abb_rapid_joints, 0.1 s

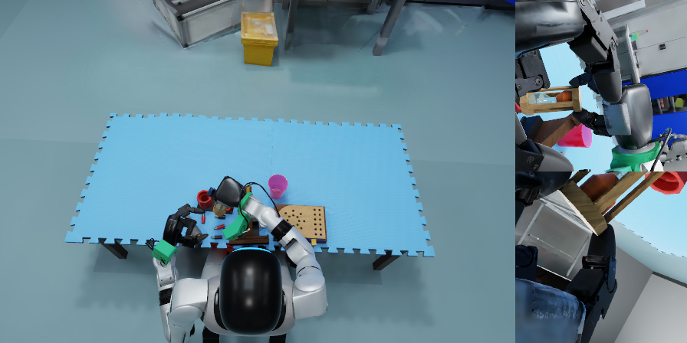R joints -42 -7 41 17 -79 -13 1, 346 93 161, 55 13 -83, 14 96 25, 44, tips 4 61 127, 1 113 121, -42 46 51. L joints 21 14 19 -22 -23 -6 -29, 222 143 231, 13 -99 10, -87 -16 -48, 58, tips -9 -53 130, -10 -120 126, -46 -48 60. Camera -132 -2 1105, 52 -1 -85, 1 -100 2
T_ROB_R: MoveAbsJ [-42.4,-7.1,40.6,16.6,-79.2,-12.9,1.2], vmax, fine, tool0;
T_ROB_R: g_MoveTo 43.6;
T_ROB_R: Set_thumb [4.3,60.6,127.0];
T_ROB_R: Set_index [0.7,113.0,120.7];
T_ROB_R: Set_middle [-42.2,46.0,50.9];
T_ROB_L: MoveAbsJ [20.8,13.6,18.9,-21.7,-22.6,-5.9,-28.8], vmax, fine, tool0;
T_ROB_L: g_MoveTo 58.1;
T_ROB_L: Set_thumb [-8.5,-52.8,130.3];
T_ROB_L: Set_index [-10.0,-120.0,125.6];
T_ROB_L: Set_middle [-46.2,-48.0,60.0];

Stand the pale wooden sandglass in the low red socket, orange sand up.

T_ROB_R: MoveAbsJ [-48.2,-5.0,45.4,23.6,-86.6,-11.7,-0.2], vmax, fine, tool0;
T_ROB_R: g_MoveTo 0.0;
T_ROB_R: Set_thumb [4.3,60.6,126.9];
T_ROB_R: Set_index [0.7,113.1,120.7];
T_ROB_L: g_MoveTo 64.4;
T_ROB_L: Set_thumb [-8.4,-53.6,130.3];
T_ROB_L: Set_index [-9.9,-119.5,125.6];
